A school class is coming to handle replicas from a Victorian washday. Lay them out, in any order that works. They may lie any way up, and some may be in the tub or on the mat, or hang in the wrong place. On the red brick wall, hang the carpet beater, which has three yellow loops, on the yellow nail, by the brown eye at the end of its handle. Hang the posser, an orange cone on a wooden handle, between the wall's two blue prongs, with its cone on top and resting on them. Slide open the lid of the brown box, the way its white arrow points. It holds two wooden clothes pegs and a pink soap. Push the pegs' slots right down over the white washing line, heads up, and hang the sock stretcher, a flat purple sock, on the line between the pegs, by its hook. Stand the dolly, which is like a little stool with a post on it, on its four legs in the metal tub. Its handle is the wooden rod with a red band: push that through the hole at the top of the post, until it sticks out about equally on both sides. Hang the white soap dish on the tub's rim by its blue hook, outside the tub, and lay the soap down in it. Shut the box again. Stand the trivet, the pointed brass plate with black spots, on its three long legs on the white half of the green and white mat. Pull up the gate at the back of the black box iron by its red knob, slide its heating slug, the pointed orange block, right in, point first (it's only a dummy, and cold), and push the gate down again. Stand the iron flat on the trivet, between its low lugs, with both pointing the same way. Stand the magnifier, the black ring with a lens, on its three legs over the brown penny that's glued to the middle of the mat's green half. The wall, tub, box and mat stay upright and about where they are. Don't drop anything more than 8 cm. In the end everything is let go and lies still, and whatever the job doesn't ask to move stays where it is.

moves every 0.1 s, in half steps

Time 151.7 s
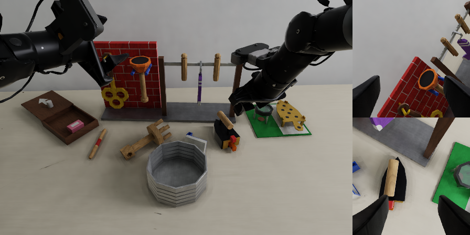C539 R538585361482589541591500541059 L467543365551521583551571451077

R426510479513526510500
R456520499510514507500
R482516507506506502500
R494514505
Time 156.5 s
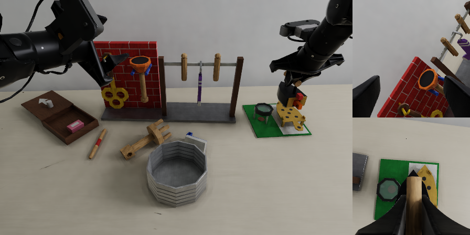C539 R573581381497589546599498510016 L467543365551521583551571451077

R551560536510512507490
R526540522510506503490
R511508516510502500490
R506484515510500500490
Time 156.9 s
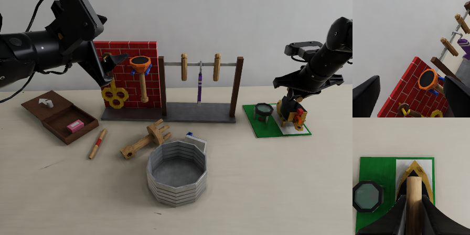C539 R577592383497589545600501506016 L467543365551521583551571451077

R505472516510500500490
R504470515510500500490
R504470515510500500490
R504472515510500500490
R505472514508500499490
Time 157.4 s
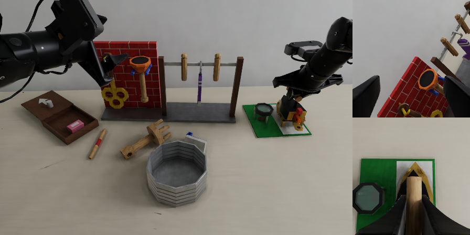C539 R577591383496588546600501506016 L467543365551521583551571451077

R504476511508500499490
R504480508506500499490
R504486505
R503494502
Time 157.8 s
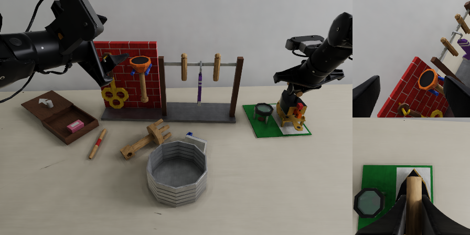C539 R577589385497587549600501506016 L467543365551521583551571451077

R501500498
R500502497
R500502497
R500502497
R500502497
R500502497
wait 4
R502510501
R502516501
R503520502501500498490
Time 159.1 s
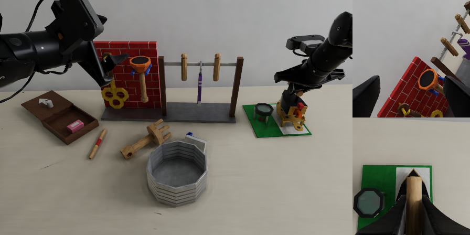C539 R577589385497587549600501506016 L467543365551521583551571451077

R503522502
R503526502
R500528503
R502530501
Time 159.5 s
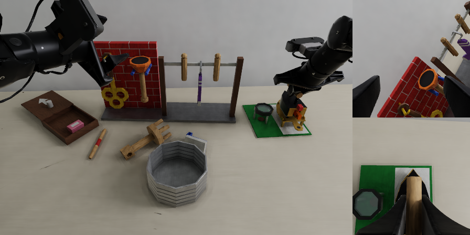C539 R578590385497587550600500506016 L467543365551521583551571451077

R502524501
R502520501
R502516501
R502514501
R502514501
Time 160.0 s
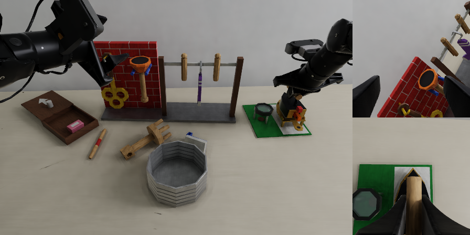C539 R578591385497587550600500506016 L467543365551521583551571451077

R500514500
R500512500
R500510500
R500504500
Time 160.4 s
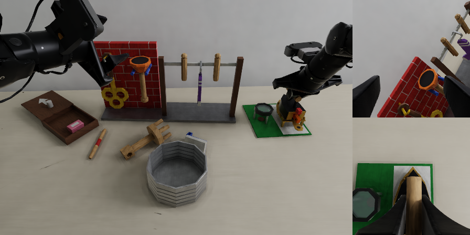C539 R578593385497587550600500506016 L467543365551521583551571451077

hold
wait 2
R500500500500500500540
R500500500500500500540
R498502499500500500540
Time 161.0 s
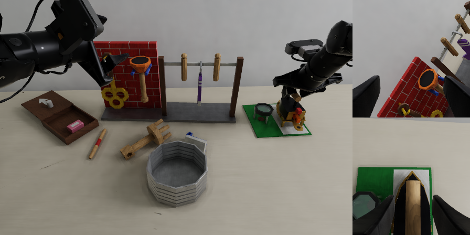C539 R578591386497586552600500506044 L467543365551521583551571451077

R499510494497500500527
R499514492494500501512
R499512492
R499512492
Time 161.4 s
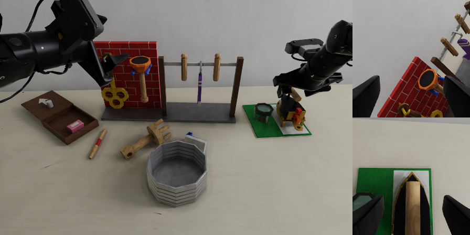C539 R578591386497585552600500505070 L467543365551521583551571451077

R498512493
R499510494
R499492484
R501474476
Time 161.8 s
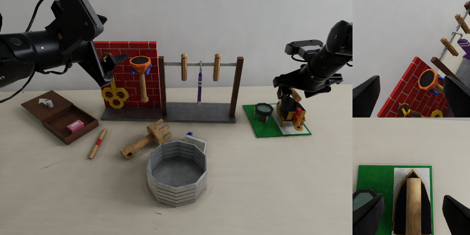C539 R578592386497586551600500506070 L467543365551521583551571451077

R498454466
R494436461
R455440456496508509500
R415450451488514516500
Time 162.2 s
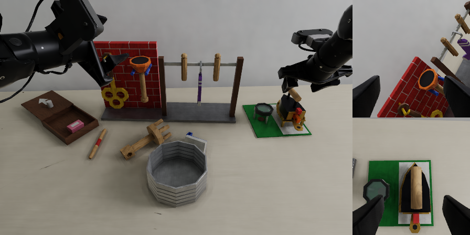C539 R575582379496587549600503503070 L467543365551521583551571451077

R370474450482520521500
R344492448478520523500
R337508447476524522500
R340516447476526519500
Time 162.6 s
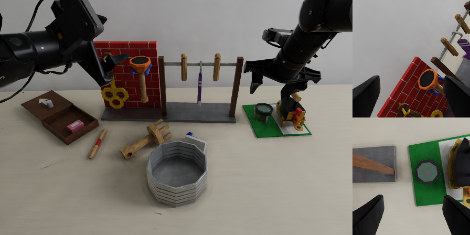C539 R550581371490592539598515489070 L467543365551521583551571451077

R345522446476528515500
R348528446477530510500
R353536439477530508500
R355542433479532504500
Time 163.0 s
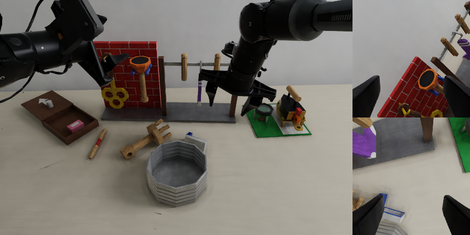C539 R525586361490596528594518470070 L467543365551521583551571451077

R378544436482530501500
R397546440482528497500
R436542459486520495500
R467540478489512494500
